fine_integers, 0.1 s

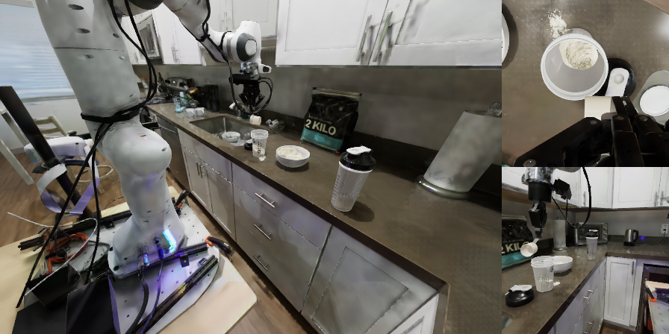R 555 181 428, 9 6 -99, -42 91 1, 3. Camera -26 -493 628, 56 65 -51, 76 -65 1
55475,18098,42802,-6470,29688,564,300

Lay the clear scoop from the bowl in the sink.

56404,23130,42741,-5078,30165,284,0
